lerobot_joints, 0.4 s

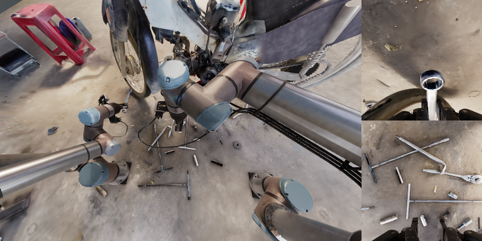R joints 139 -80 83 -94 -90 141, 269 40 305, 0 -1 -100, 100 -2 0, 32. L joints 60 -102 152 -180 -67 -25, 461 486 164, 71 5 -71, -7 100 0, 14. Camera 72 -2 782, 41 8 -91, 8 -100 -6
{"right_j1.pos": 139.2, "right_j2.pos": -80.0, "right_j3.pos": 83.5, "right_j4.pos": -93.8, "right_j5.pos": -90.0, "right_j6.pos": 140.9, "right_grip.pos": 37, "left_j1.pos": 60.5, "left_j2.pos": -101.6, "left_j3.pos": 152.4, "left_j4.pos": -179.9, "left_j5.pos": -66.9, "left_j6.pos": -24.6, "left_grip.pos": 17}

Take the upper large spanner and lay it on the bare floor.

{"right_j1.pos": 139.2, "right_j2.pos": -80.0, "right_j3.pos": 83.5, "right_j4.pos": -93.8, "right_j5.pos": -90.0, "right_j6.pos": 140.9, "right_grip.pos": 37, "left_j1.pos": 69.5, "left_j2.pos": -69.5, "left_j3.pos": 152.0, "left_j4.pos": -210.5, "left_j5.pos": -65.3, "left_j6.pos": -27.2, "left_grip.pos": 0}
